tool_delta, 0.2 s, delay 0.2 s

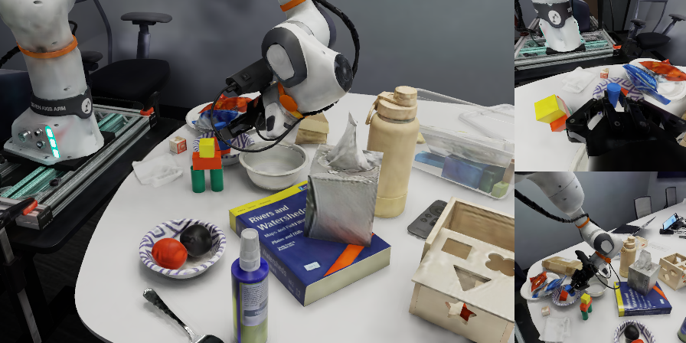R -77 493 988, -69 58 44, 53 -1 85, 29. Camera 577, 0 52 86, 100 0 0

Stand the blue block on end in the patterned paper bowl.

R498512508495506504471
